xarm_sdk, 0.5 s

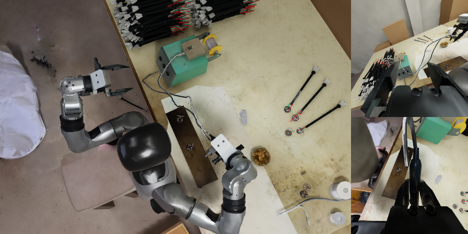R 221 -37 187, -8 64 -77, 94 31 16, 18. L 20 239 331, 95 -9 -29, -19 -93 -32, 59. Camera 14 -166 1153, 11 27 -96, 93 -38 0
right.set_servo_cartesian([220.8, -37.2, 186.9, 168.2, -38.5, 115.7])
right.set_gripper_position(192)
left.set_servo_cartesian([20.0, 238.5, 330.9, -132.4, -64.2, -56.0])
left.set_gripper_position(613)

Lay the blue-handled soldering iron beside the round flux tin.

right.set_servo_cartesian([278.4, -131.3, 139.0, 169.5, -12.8, 102.5])
right.set_gripper_position(0)
left.set_servo_cartesian([20.0, 238.5, 331.1, -132.1, -64.3, -56.2])
left.set_gripper_position(622)
